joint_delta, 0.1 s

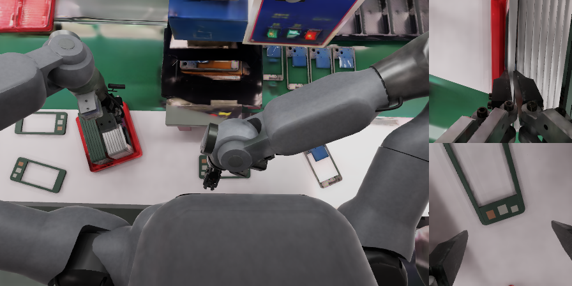R joints -131 -70 99 133 -40 46 -38, 184 40 88, -4 18 -98, -98 17 7, 87. L joints 96 32 -51 -118 -10 -33 64, 304 312 94, -17 -2 -99, -35 93 4, 7. Camera 110 24 880, 18 0 -98, 2 -100 0

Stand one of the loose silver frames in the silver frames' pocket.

R542475442512359501607501 L498495503499502500501493
